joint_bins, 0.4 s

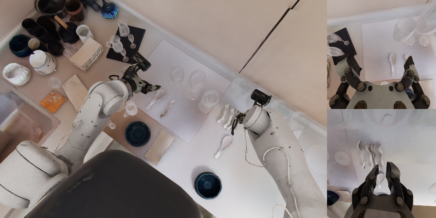R joints 22 -68 -45 -72 46 29 37, 557 -179 80, 28 2 -96, 8 -100 0, 21. L joints 89 -84 -94 -126 79 -7 -64, 458 258 150, 80 -8 -60, -13 -99 -3, 121. Camera 202 -4 955, 21 15 -97, 59 -81 0

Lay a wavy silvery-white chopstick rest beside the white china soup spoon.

116 124 126 139 124 117 125 43 128 128 128 128 128 128 128 255
